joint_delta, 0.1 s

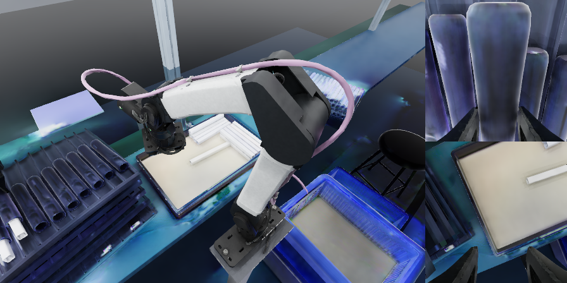R joints 18 82 54 -44 16 39, 304 -182 260, 38 -17 -91, -41 -91 0, 40. L joints -1 140 133 -86 0 -9, 459 221 239, -6 0 -100, 14 -99 -1, 31. Camera -115 1 755, 52 -44 -73, -64 -77 1

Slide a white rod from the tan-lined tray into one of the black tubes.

R452565493538527609501 L508552505487510510469
